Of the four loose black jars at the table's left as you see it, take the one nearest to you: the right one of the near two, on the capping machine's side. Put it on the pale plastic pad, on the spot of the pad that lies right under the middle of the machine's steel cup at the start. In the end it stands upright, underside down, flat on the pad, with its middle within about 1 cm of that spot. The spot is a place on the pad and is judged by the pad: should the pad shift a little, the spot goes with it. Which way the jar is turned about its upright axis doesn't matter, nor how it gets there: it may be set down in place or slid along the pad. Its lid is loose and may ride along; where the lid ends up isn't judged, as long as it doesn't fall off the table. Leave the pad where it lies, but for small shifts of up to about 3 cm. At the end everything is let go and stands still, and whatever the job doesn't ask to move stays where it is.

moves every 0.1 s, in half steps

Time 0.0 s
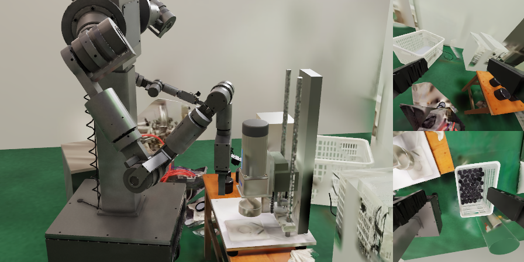C520 R523664575500600501490501400096e469647573 L520684845592539492504471404096e375624842

R495504513502506502500
R490510523504510502500
R479522550510522503500
R471532575517532504500
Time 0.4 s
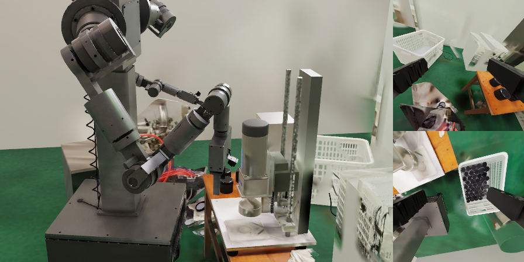C520 R521666581499600505480504402096e468649578 L520684845592539492504471404096e375624842

R467542596521540506500
R464546608523546508500
R467548614523546508500e437520595
R471548613523544508500e431514593
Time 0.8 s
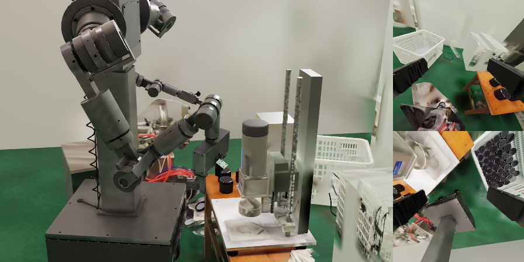C520 R514677605499597523445519418096e454654601 L520684845592539492504471404096e375624842

R473548613523544508500
R477548615523546508500
R481550616523546508500
R481550616525546508500
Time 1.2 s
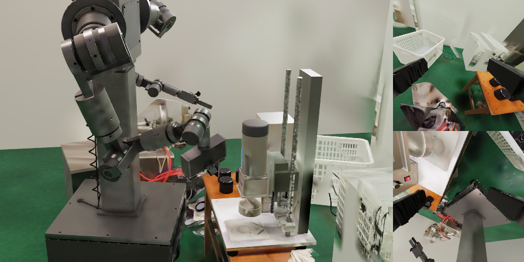C520 R510688629506592538420527447096e438653623 L520684845592539492504471404096e375624842

R483548616525546510500
R487548616523546510500e416474566
R493548617523546508500e416476548
R493550615523544508500
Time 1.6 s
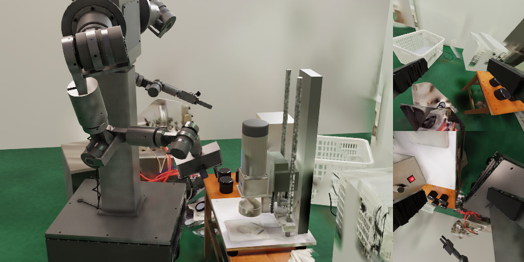C520 R510698654517585550406529484096e421647639 L520684845592539492504471404096e375624842

R497550615523544508500
R501550614523546510500e438462544
R505548616525546510500e445470529
R507550612523544508500
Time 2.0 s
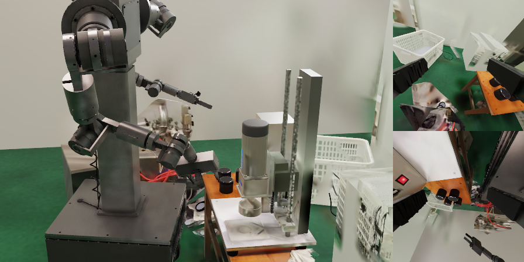C520 R512709678532577555405523523096e409639649 L520684845592539492504471404096e375624842

R511548613523546508500
R515548613523546508500e473500493
R519550609523544508500e493506493
R524550606523544508500
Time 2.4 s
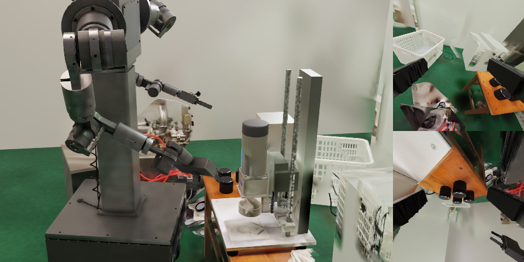C520 R516720702548569554419511558096e405637650 L520684845592539492504471404096e375624842

R527544596521540508500
R526536586517534506500e538510502
R520524558511524505500e531516491
R511516535506514503500
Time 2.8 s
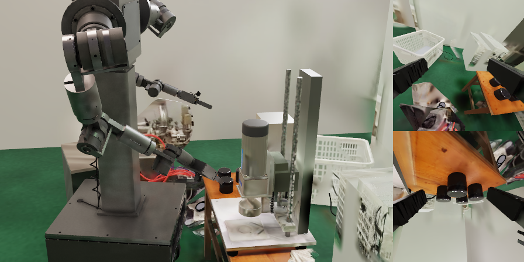C520 R521726717557566549434501575096e411638651 L520684845592539492504471404096e375624842

R508506515504506500500
R502500504
hold
hold
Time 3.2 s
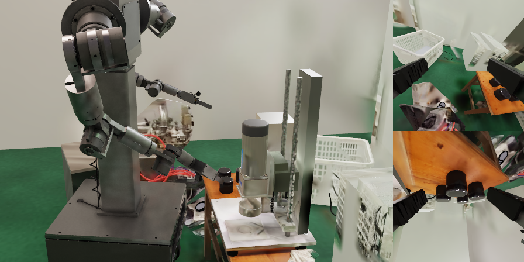C520 R522727718558565549435500576096e413640650 L520684845592539492504471404096e375624842

hold
R504506504
R511512509
R526524518
R537536527
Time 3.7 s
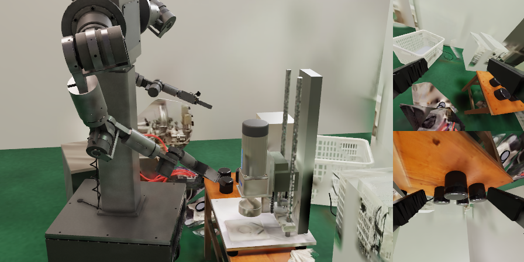C520 R525731721557565549435500576096e420642648 L520684845592539492504471404096e375624842

R543542532
R547546534
R541540526498498500487
R534532515498498498487
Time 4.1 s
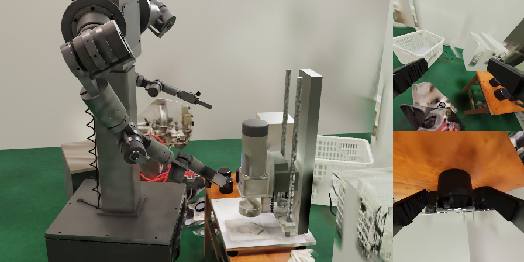C520 R533740728557566549436499576086e441646641 L520684845592539492504471404096e375624842

R525520512500500498492
R520514504496498498495
R509504505498498498465
R504498502500500500467
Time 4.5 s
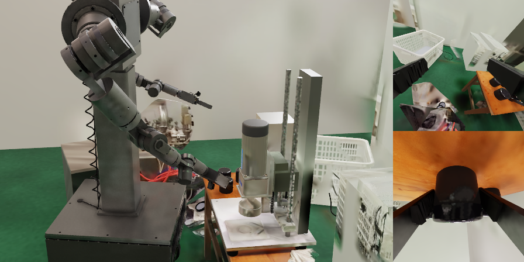C520 R536742730557566549435500576062e451645640 L520684845592539492504471404096e375624842

R500500498500500500486
R500502500500500500486
R500502500500500500486
hold
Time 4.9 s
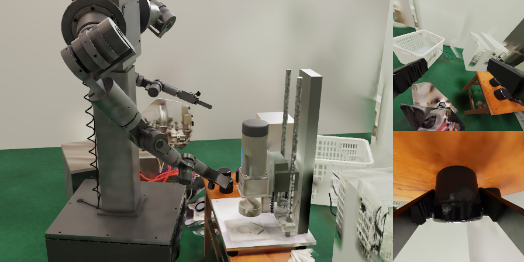C520 R536742730557566549435500576062e451645640 L520684845592539492504471404096e375624842

hold
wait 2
R500492496
R497484494
R493478487
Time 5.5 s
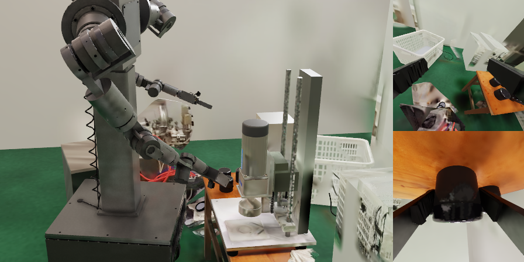C520 R536739729557566549434501575063e445645642 L520684845592539492504471404096e375624842

R492472481
R488466459
R484460443
R480468414502508504490
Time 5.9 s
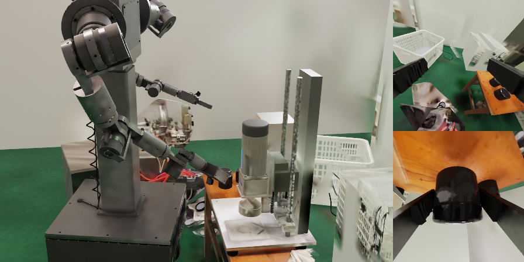C520 R534731719557565549435500576062e427641649 L520684845592539492504471404096e375624842

R482466397500508502490
R483474387500508500490e427510477
R487482383500508500490e439526452
R488492381
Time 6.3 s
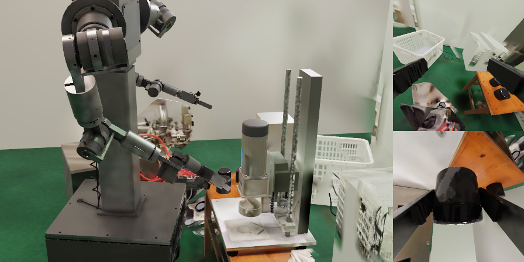C520 R531726695560565547439499579062e413643644 L520684845592539492504471404096e375624842

R490496380498504500490
R492498378500508500490
R494500378500508500490e471532426
R496504378498506500490e476534416
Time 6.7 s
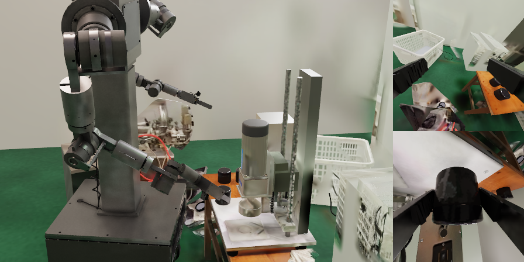C520 R530725669562566544443499582062e406648632 L520684845592539492504471404096e375624842

R496508378498504498490
R498508380500506500490
R500510379498506500490
R504510379498506500490
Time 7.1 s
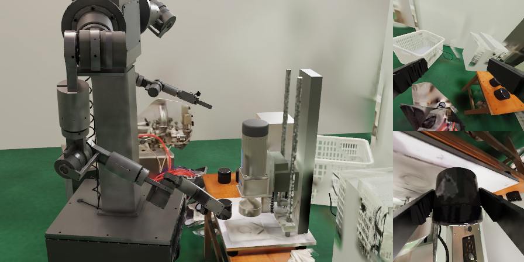C520 R529727646563566541446500584063e404652619 L520684845592539492504471404096e375624842

R506512379500506500490
R510510393
R509510405498504500490e512508463
R508506435e510504483
